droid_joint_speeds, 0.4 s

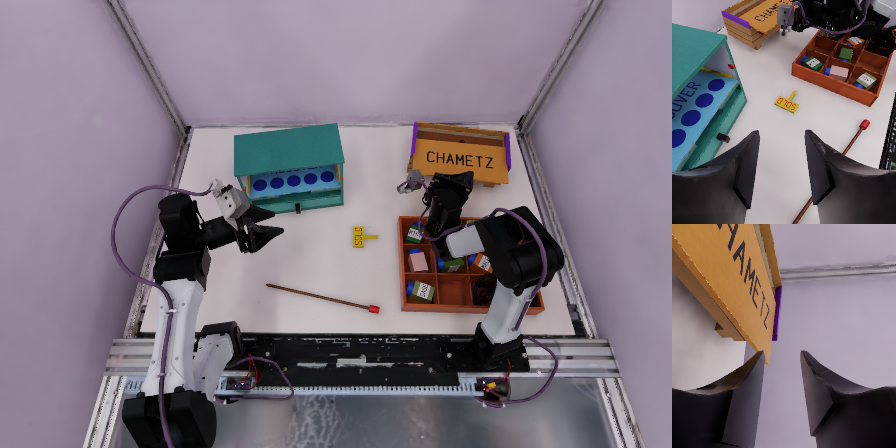R joints 19 107 36 63 40 -79, 437 -293 139, 93 -35 -10, 5 -14 99, 36. L joints 8 47 40 -16 68 21, 236 185 262, 48 -87 -14, -87 -49 1, 43. Camera -159 29 954, 49 3 -87, 1 -100 -2

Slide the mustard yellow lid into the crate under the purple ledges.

[-0.02, -0.28, 0.08, -0.75, -0.03, 0.88, 0.49, 0.00, 0.00, 0.00, 0.00, 0.00, 0.00, 0.51]
